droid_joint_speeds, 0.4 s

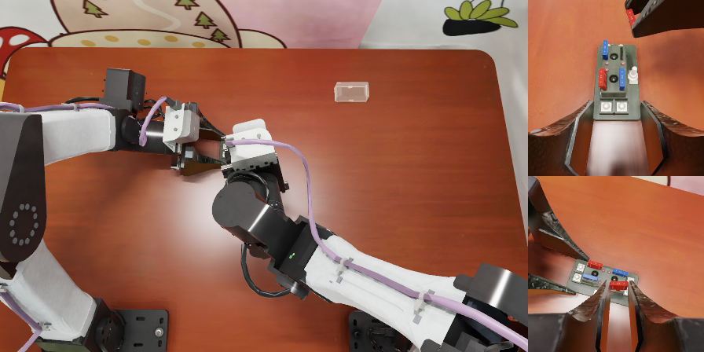R joints 58 94 34 31 43 14, 294 10 79, 92 17 -35, 22 -97 11, 18. L joints -4 117 53 -13 76 76, 314 70 18, -2 -97 -24, -100 1 2, 48. Camera 103 -9 675, 24 0 -97, 1 -100 0

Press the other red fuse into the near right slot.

[0.12, 0.48, -0.02, 0.80, 0.42, -0.20, 0.97, 0.00, 0.00, -0.01, 0.02, 0.00, -0.02, 0.57]
